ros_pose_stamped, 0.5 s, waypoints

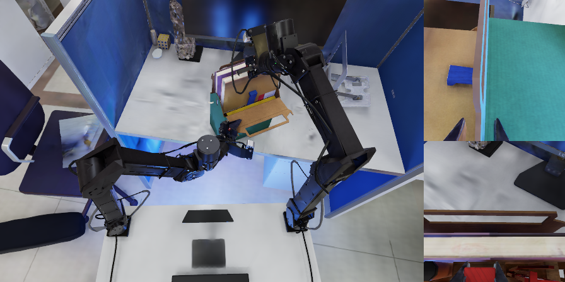R 410 -146 335, 68 28 -68, 39 -92 1, 20. L 279 -107 206, 80 -60 -6, -11 -4 -99, 23. Camera -164 0 858, 50 -2 -86, -3 -100 1
right_pose: {position: {x: 0.4104, y: -0.1456, z: 0.3353}, orientation: {x: -0.899, y: -0.181, z: -0.393, w: 0.075}}
right_gripper: {position: 0.0199}
left_pose: {position: {x: 0.2788, y: -0.1066, z: 0.2056}, orientation: {x: -0.358, y: 0.633, z: -0.627, w: 0.278}}
left_gripper: {position: 0.0234}

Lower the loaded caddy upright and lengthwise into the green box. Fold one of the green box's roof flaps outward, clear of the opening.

right_pose: {position: {x: 0.4132, y: -0.1433, z: 0.2440}, orientation: {x: -0.894, y: -0.180, z: -0.402, w: 0.081}}
right_gripper: {position: 0.0000}
left_pose: {position: {x: 0.2787, y: -0.1066, z: 0.2056}, orientation: {x: -0.358, y: 0.634, z: -0.627, w: 0.278}}
left_gripper: {position: 0.0235}
